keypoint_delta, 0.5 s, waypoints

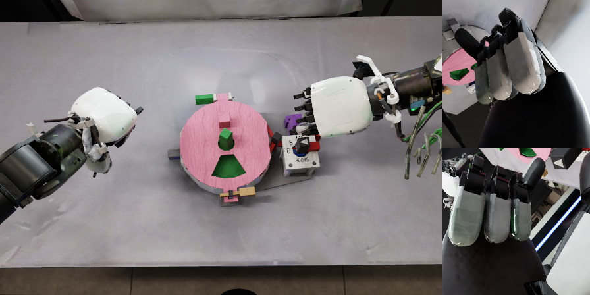R 159 703 287, -16 97 -18, 98 17 4, 37, tips 32 101 74, 36 42 79, 25 72 2, 41 69 -11, 56 66 -23. L -228 702 241, 25 93 -27, 41 15 90, 27, tips 29 -100 74, 32 -51 80, 11 -76 7, 25 -76 -5, 41 -76 -18. Camera 856, -3 94 33, 100 3 0

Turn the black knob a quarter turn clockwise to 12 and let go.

R500500500494499500506501500t500499500i500500500m500500500 L477501497504501508500500495t500500500i500499500
